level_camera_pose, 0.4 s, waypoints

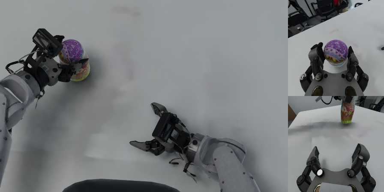R -10 1195 317, -88 17 44, 46 5 89, 111. L -183 1114 489, 61 34 72, 75 5 -66, 72. Camera 1240, 0 95 31, 100 0 0
R497799329412517544546505589111 L454779372561534572575505434072

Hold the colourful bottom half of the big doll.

R495800329411516542543504590110 L454777372561534572575505434048
